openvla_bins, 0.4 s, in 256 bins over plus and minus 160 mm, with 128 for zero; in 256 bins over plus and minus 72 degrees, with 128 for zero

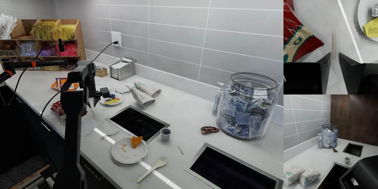R -265 61 961, -8 77 64, 91 -20 35, 16. Camera 567, -1 -88 -48

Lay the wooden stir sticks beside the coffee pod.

126 144 142 126 128 128 49
